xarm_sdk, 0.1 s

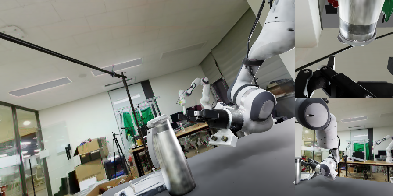R 572 270 227, -15 91 39, -99 -17 1, 87. Camera 18 389 207, 98 -3 22, 4 -95 -32
arm.set_servo_cartesian([572.2, 270.5, 226.6, 1.3, 67.1, 101.0])
arm.set_gripper_position(849)

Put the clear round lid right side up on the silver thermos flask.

arm.set_servo_cartesian([571.3, 257.7, 229.2, 0.6, 67.0, 100.7])
